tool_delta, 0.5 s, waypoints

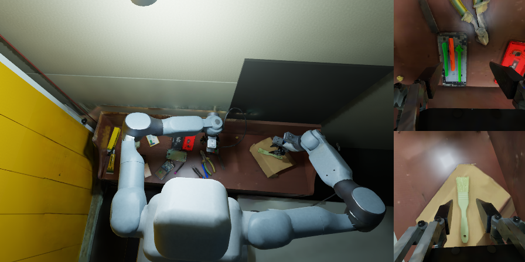R 434 1206 347, -33 94 12, 35 0 94, 38. L 79 1228 385, 1 100 0, -100 1 4, 70. Camera 1331, 0 93 36, 100 0 0

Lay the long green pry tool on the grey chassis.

done
